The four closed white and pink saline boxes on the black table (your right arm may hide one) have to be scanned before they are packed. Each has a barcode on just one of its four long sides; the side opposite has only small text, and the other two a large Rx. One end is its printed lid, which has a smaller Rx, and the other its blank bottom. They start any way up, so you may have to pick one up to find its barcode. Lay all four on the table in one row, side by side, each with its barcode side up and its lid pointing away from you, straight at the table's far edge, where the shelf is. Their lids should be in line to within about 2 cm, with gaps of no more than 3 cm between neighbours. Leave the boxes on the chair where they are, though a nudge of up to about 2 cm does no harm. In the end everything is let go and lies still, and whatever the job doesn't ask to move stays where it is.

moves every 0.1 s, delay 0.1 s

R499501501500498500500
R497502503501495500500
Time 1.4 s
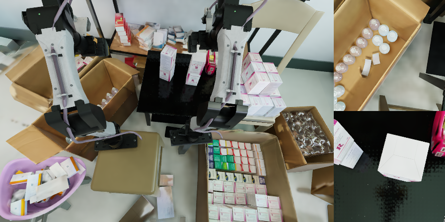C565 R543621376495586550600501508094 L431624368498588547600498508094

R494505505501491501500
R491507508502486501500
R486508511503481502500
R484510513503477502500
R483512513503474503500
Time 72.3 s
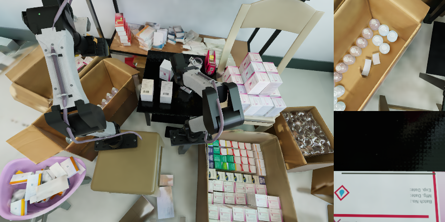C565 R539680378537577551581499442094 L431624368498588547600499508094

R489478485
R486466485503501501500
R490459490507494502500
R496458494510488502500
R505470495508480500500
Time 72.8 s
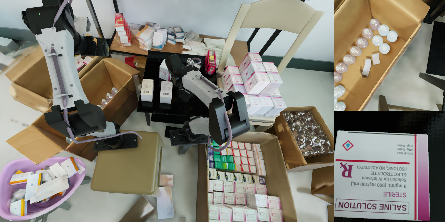C565 R535670371535577554584500446094 L431624368498588547600499508094

R510485495504474498500
R512500495500471496500
R507506495498467495500
R501507496498464496500
R497507497499463497500
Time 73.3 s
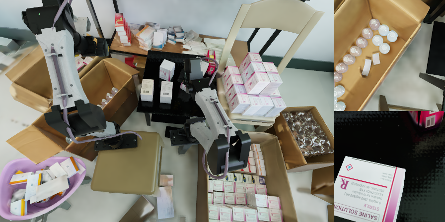C565 R544665369519570569596503471094 L431624368498588547600499508094

R493506498500461498500
R490506498502460499500
R488505499504460500500
R485503499506459501500
R485501500507459502500
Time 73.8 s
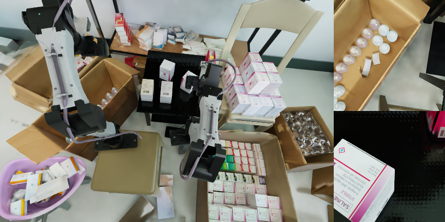C565 R549667368499569573600501501094 L431624368498588547600499508094

R485502500507459503500
R486499499508459504500
R489492501512460504500
R496484506517461503500
R500482508519463502500
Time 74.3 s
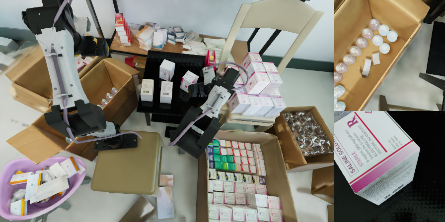C565 R549674365462569561590513542094 L431624368498588547600499508094

R505484508520464501500
R510486508522466501500
R509486509521475499500
R510489511521478498500
R510489509519481499500
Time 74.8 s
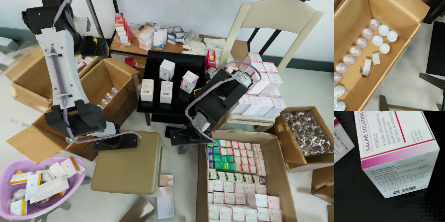C565 R551674365440562551571513569094 L431624368498588547600499508094

R510492509516486500500
R508494509515489501500
R506493510514490502500
R503494512513494504500
R500495513512497505500
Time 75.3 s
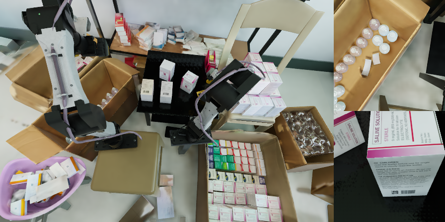C565 R553676365430556545558508581094 L431624368498588547600499508094

R500492511510499504500
R499492511509500504500
R498492511508501504500
R498493511507501505500
R498494509506502505500
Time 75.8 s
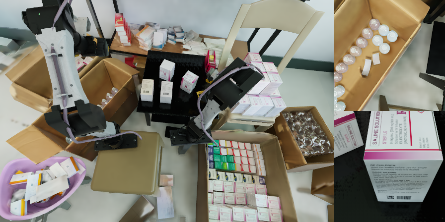C565 R553676367429553546557505582094 L431624368498588547600499508094

R498494508506501505500
R498493507505501504500
R498494506504501504500
R498494506504501504500
R498494506504501504500
R498494506504501504500
R498494506504501504500
R498494506504501504500
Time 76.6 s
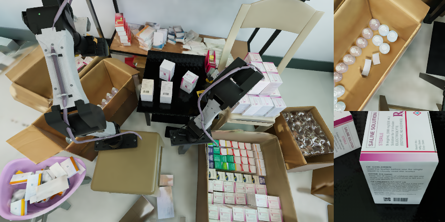C565 R553676367429552548558504582094 L431624368498588547600499508094

R498494505504501504500
R499495504503501503500
R499497502
R500498501
hold
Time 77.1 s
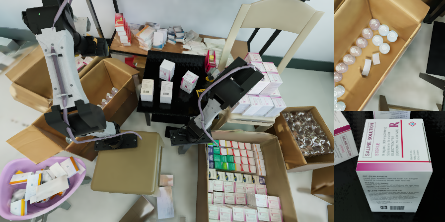C565 R553675369428548550558503581094 L431624368498588547600499508094

hold
hold
R494501505501500502500
R489503509502501504500
R480509514502501505500
R472513515499503507500
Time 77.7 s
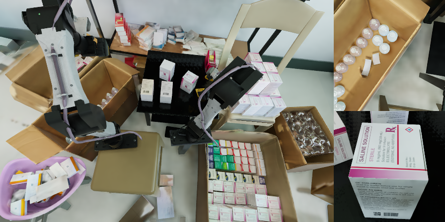C565 R549678373428546552556496583094 L431624368498588547600499508094

R471511514496503507500
R473507511493504508500
R480502507493505507500
R484502504493505507500
R489500501494504506500
